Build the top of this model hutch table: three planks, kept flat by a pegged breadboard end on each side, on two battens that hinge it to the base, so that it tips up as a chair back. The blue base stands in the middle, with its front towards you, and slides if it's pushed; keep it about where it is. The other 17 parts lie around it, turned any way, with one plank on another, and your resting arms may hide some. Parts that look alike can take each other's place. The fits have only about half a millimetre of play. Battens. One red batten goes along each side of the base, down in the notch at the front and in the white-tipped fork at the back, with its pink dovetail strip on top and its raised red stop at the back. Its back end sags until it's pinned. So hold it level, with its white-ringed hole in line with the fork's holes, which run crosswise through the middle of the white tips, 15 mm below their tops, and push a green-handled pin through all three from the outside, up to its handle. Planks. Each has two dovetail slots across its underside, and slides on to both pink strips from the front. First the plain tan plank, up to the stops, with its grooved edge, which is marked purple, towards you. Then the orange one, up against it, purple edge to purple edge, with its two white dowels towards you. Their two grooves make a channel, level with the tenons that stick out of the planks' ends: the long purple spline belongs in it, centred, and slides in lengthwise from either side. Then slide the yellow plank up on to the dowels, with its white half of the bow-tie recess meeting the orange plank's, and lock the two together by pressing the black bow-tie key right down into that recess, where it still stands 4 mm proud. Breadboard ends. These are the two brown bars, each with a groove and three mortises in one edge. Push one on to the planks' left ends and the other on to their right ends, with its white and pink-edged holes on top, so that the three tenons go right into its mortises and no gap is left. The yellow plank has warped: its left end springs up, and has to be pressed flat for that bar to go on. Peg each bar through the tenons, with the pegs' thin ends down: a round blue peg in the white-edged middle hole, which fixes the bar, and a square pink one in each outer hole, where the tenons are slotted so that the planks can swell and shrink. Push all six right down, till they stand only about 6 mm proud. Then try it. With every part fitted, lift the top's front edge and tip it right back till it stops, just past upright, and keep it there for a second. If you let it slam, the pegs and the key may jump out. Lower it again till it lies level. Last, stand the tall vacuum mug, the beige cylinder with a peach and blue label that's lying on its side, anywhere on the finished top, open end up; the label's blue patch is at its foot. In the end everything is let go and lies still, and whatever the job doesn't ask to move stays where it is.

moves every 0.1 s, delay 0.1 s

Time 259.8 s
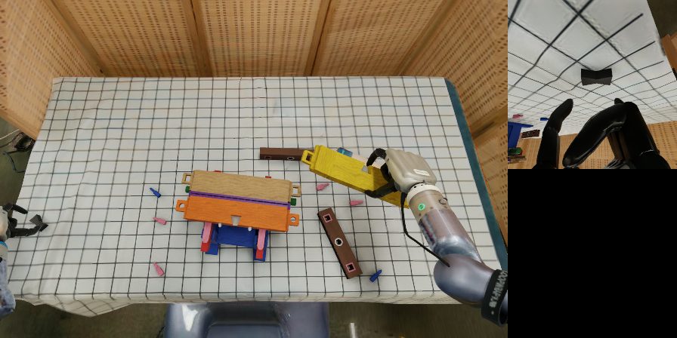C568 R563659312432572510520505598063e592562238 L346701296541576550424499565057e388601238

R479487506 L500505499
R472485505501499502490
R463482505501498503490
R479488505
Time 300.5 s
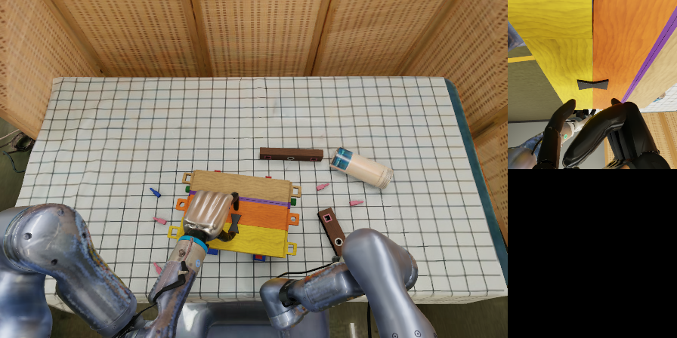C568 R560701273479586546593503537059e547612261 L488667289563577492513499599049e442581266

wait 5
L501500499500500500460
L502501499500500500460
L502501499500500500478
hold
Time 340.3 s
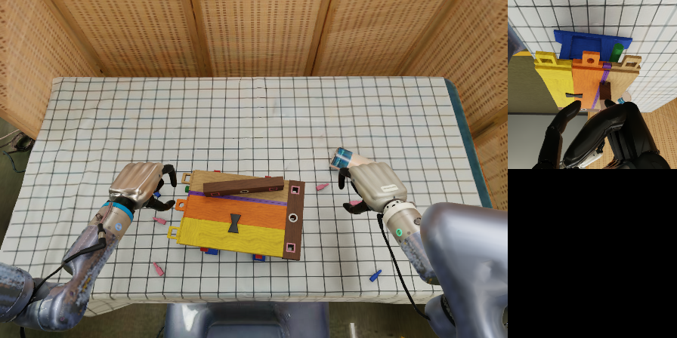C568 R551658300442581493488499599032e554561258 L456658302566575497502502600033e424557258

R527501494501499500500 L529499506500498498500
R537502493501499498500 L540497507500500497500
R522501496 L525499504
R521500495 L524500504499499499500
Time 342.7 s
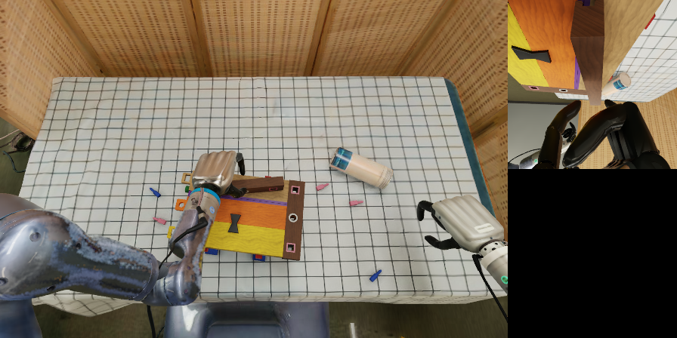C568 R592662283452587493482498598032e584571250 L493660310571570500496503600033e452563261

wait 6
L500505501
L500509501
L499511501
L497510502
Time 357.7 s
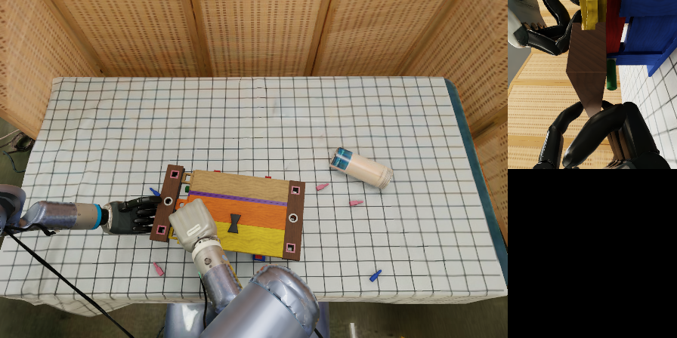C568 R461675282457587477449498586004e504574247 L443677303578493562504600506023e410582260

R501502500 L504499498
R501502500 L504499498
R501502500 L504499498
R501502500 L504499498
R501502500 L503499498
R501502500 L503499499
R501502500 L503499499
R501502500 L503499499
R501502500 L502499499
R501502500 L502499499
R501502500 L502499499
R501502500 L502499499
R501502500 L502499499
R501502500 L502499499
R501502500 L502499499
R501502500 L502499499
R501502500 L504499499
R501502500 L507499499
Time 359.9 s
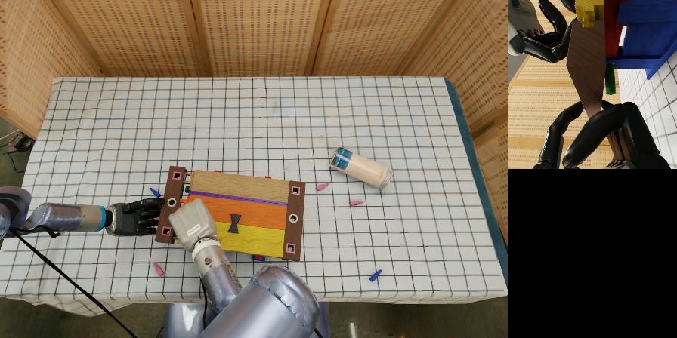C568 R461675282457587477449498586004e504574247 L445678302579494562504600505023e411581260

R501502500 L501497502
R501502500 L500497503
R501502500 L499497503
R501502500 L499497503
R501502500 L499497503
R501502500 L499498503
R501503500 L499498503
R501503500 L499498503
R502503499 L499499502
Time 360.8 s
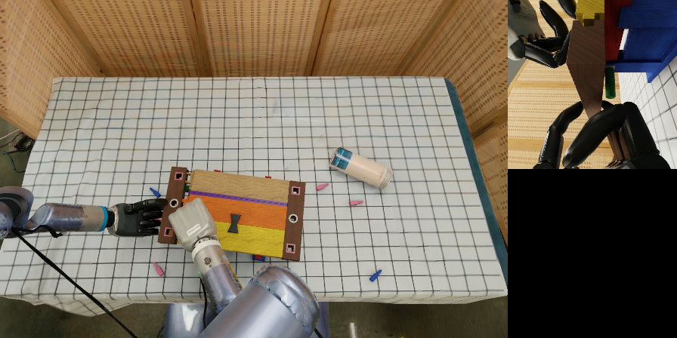C568 R461675282457587477449498586004e504574247 L446678302579493561504600505023e412581260

R502503499 L500499502
R502503499 L500499502
R502503499 L500499502
R502503499
R502503499
R502503499 L503499501
R502503499 L506499500
R502503498 L509499500500501500490
R502503498 L511500500
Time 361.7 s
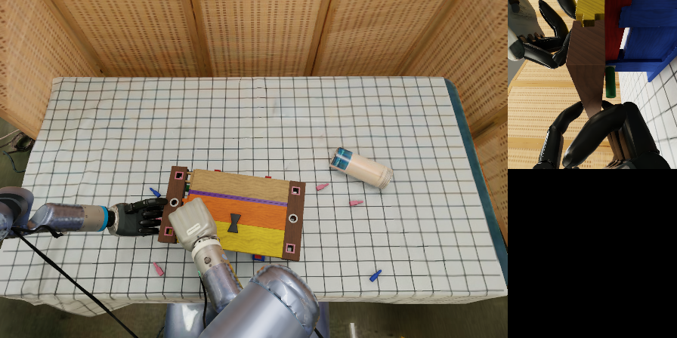C568 R461675283456587477450497586004e504574247 L446677303578493562504600506023e412580260

R502503497 L510500498
R501503496 L511500497
R501503496 L513500496
R501503496 L512500496
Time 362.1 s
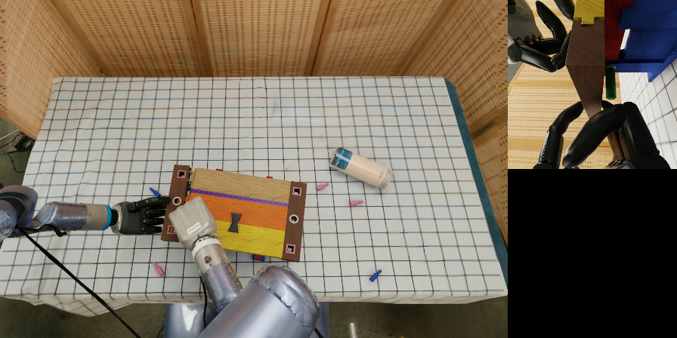C568 R461675283456587478450497586004e504574247 L448677303578494562504600506023e413579261

R501503496 L509500496
R501503497 L508500496
R501503497 L508500496
R501503497 L508500496
R501503497 L508500496
R501503497 L508500496
R501503497 L508500496
R501503497 L508500496
R501503497 L508500496
R501503497 L508500496
R501503497 L508500496
R501503497 L508500496
R501503497 L508500496
R501503497 L504501497499503499528
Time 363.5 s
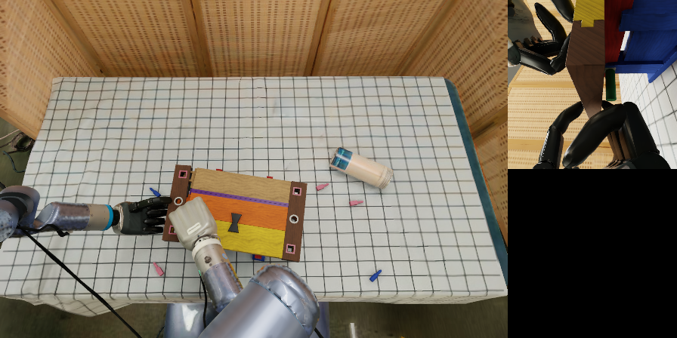C568 R461675283456587478450497586004e504574247 L449677303578494562503600506023e413579261

R501503497 L500501498499503499528
R501503497 L500502497499502499516
R501502497 L497507494
R501502497 L497507494
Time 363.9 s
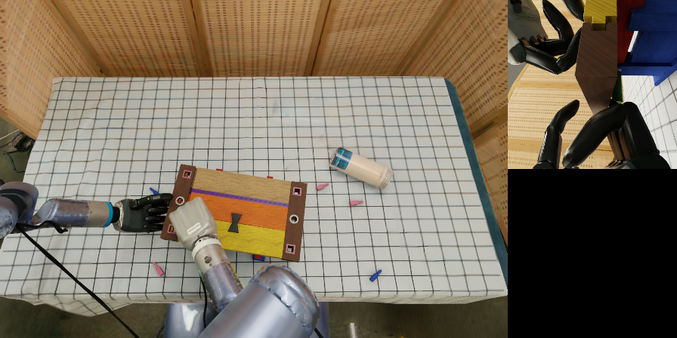C568 R461675283457587478450497586004e504575247 L450675304579491561507600506039e413580261

R501502497 L497507494
R501502497 L497508494
R501502497 L497508494
R501502497 L493507496
R501502497 L489506497
R501502498 L487505499
R501502498 L491505498
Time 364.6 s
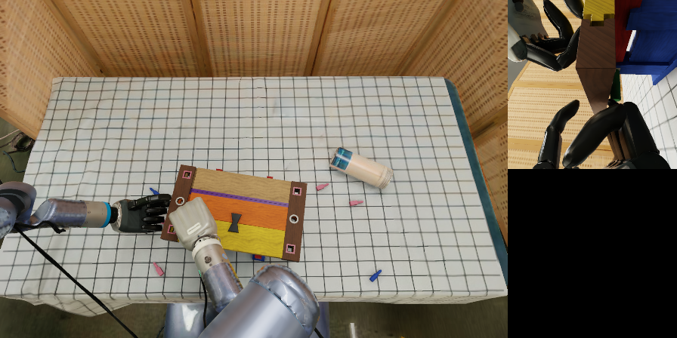C568 R461675283457587477450497586004e504575247 L448676304579491560507600506039e412581261

R501502497 L491505498
R501502497 L490505498
R501502498 L489505499
R501502498 L489505499
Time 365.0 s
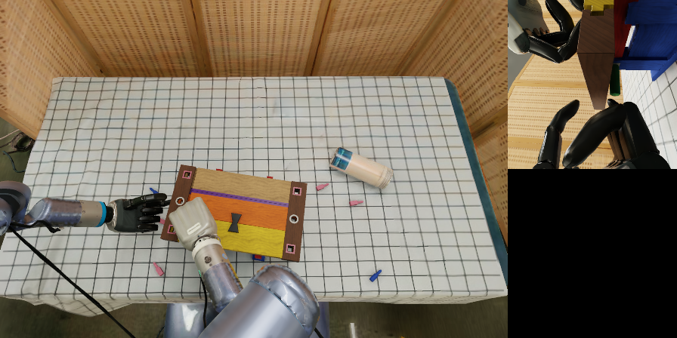C568 R461675283457587477450497586004e504575247 L445676304579491560507600506039e411582260

R501502497 L492505498
R501502497 L495505497
R501502498 L497504497
R501502498 L497504497
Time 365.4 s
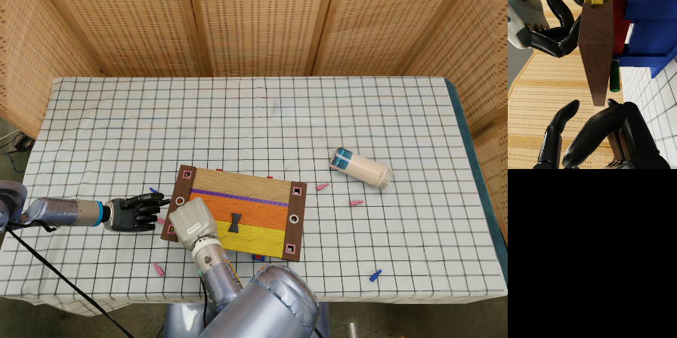C568 R461675283457587477450497586004e504575247 L444676304579491560507600506039e411583260

R501502497 L497504498
R501502497 L497504498
R501502498 L497503499
R501502498 L498502499
R501502497
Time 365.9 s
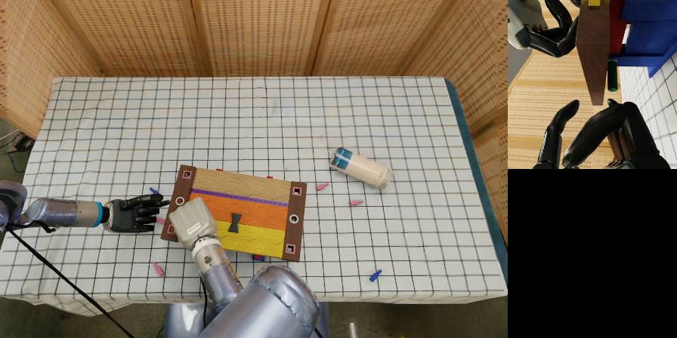C568 R461675283457587477450497586004e504575247 L443677304579492560506600505039e411583260

R501502498
R501502498
R501502497
R501502498
R501502498 L500500500500500500465
R501502498 L500500500500500500465
R501502498 L500500500500500500488
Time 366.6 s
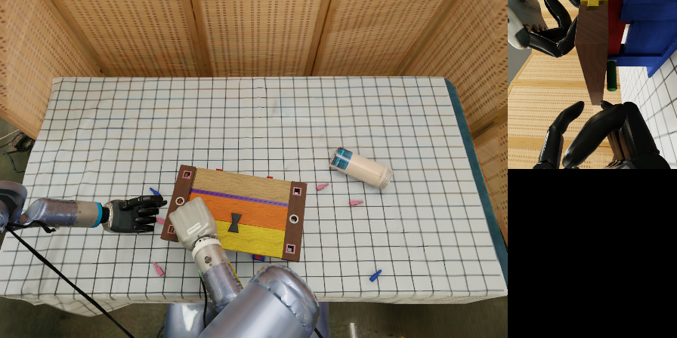C568 R461675283457587477450497586004e504575247 L443677304580493560505600505003e411583260

R501502498 L500500500500500500507
R501502498
R501502498
R501502498
R501502498 L506499501
R501502498 L511499503
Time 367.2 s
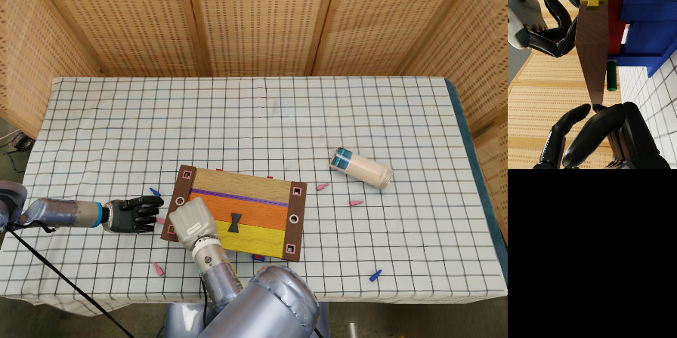C568 R461675283457587477450497586004e504575247 L443677304580493560505600505003e411583260

R501502498 L513497504
R501502498 L511497503
R501502498 L509497501
R501502498 L507497501
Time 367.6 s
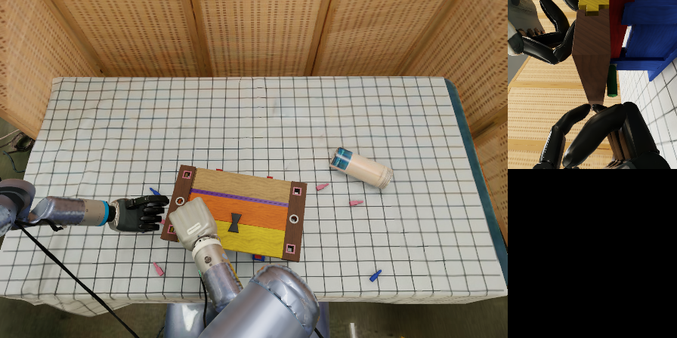C568 R461675283457587477450497586004e504575247 L447677304580493560505600505003e413582261

R501502498 L507497501
R501502498 L508497501
R501502498 L508497500
R501502498 L508497500
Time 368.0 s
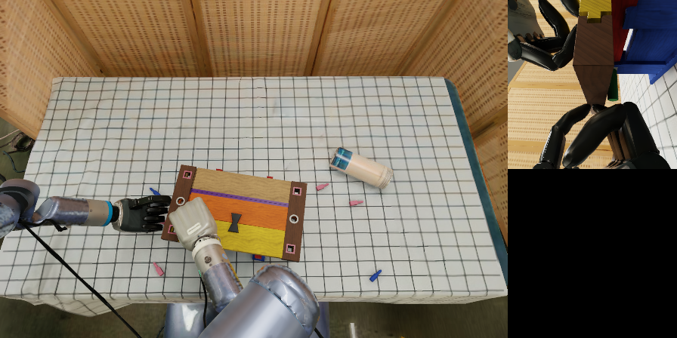C568 R461675283457587477450497586004e504575247 L449677304579493560505600505003e414581261

R501502498 L506497501
R501502498 L504498501
R501502498 L504498501
R501502498 L504497501
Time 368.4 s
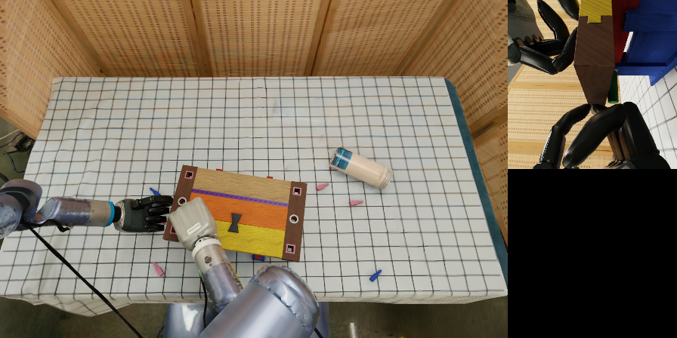C568 R461675283457587477450497586004e504574247 L450677304579494560504600505003e415580262

R501502498 L504497501
R501502498 L504498501
R501502498 L503498501
R501502498 L503498501
R501502498 L503498500
R501502498 L503498500
R501502498 L503498500
R501502498 L503498500
R501502498 L503498500
R501502498 L503498500
R501502498 L503498500
R501502498 L503498500
R501502498 L503498500
R501495498 L503498500
R501489497 L503498500
R500485499 L497499501
R498482505 L492500501
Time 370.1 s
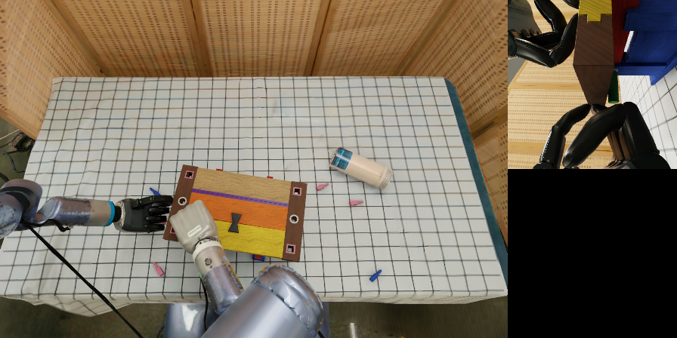C568 R462674281458587475449501586004e505572247 L450676305580493560505600505003e414580261

R498484506 L489501500
R498488506 L489503499
R498492506 L488504499
R498494505 L487504499
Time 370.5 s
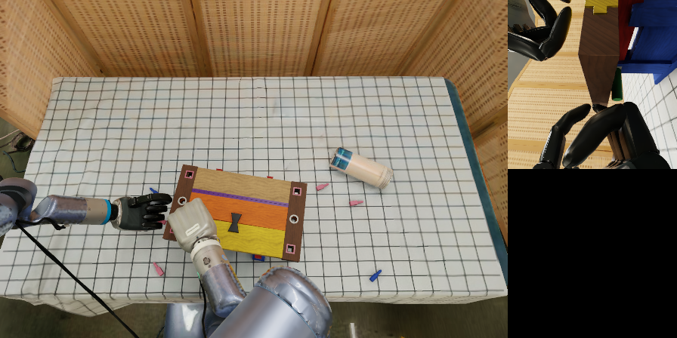C568 R462671281458587475449500586004e506569246 L448675305580491560507600506003e413582261

R498494505 L486504499
R498494505 L487504499
R498494506 L487504499
R499495505 L489504499
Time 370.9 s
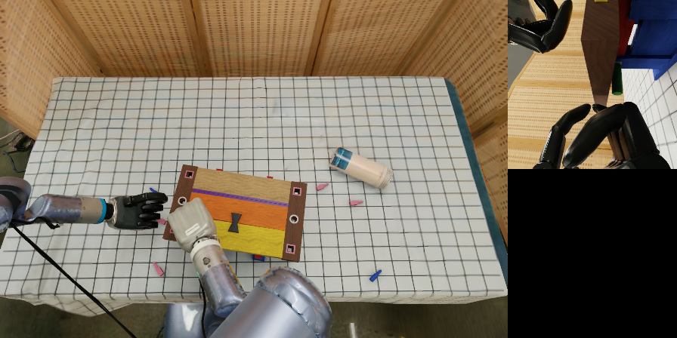C568 R462671281458587475449500586004e506568246 L445675306580491560507600506003e412583261

R499496503 L492504498
R499498502 L495504498
L495504498
L494504498
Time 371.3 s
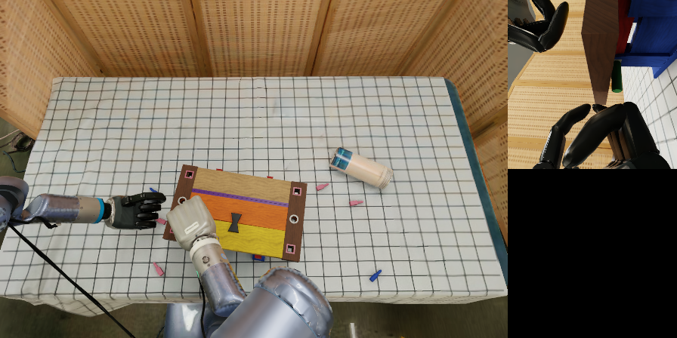C568 R461670282457587476449499586004e506568246 L445675306580491560507600506003e412583260

L494504498
L496503498
L498502499
hold
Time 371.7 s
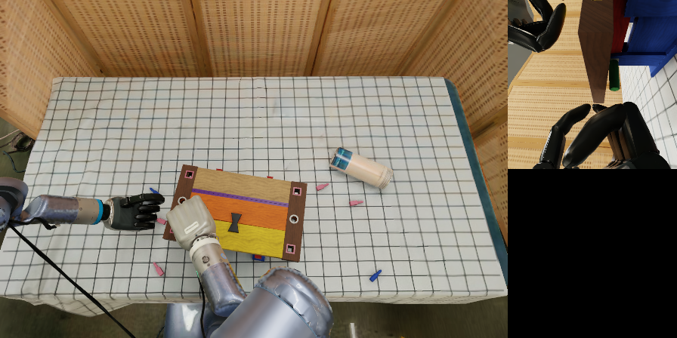C568 R461670282457587476449498586004e506568246 L444676305579493560506600505003e411584260

hold
hold
R508494503500500499524 L491498499501502499525
R515488506500501498524 L484495499502503498525
R525488511501501496514 L490490494504506495514
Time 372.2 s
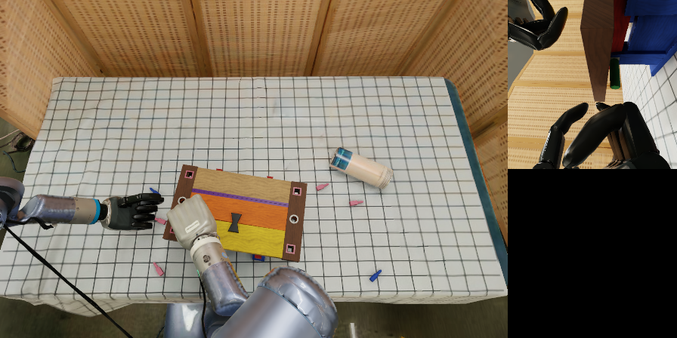C568 R464667283458588477450499586020e508565246 L440675305581491558507600506020e410585259

R531490513501502494505 L501485489506509493500
R533492513501502494500 L506484489506508492500
R532492512501502494500 L505483490507507492500
R534494513501502494500 L504483490507507492500
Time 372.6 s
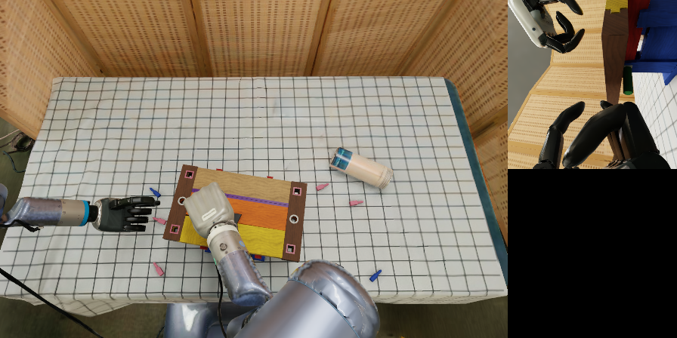C568 R476663289465591480452501588021e513559247 L441670300586478546517597514021e405588257

R534493514502502494500 L503482491507507492500
R523497508501501496500 L503489495505504495500
R522497507501502496500 L503489494505504496500
R529496510501502494500 L503485492507506494500
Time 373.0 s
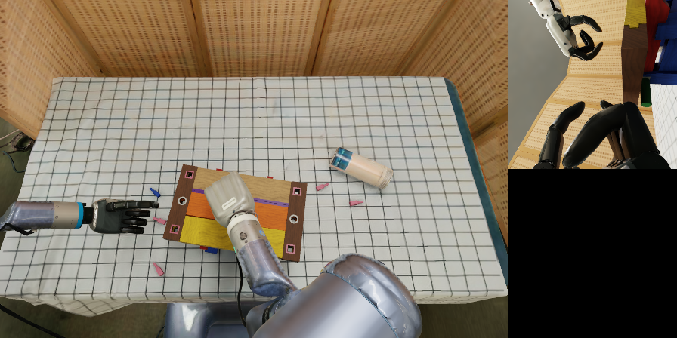C568 R485661293469594482454501589021e517556248 L442665297587469538525595520021e402590255

R536495514501503493500e520491505 L501481492508506493500
R523497508500502496500e515495505 L501488495505504495500
R523498507500502497500 L501488496506503495500
R529498510501501494500 L502485493509504494500
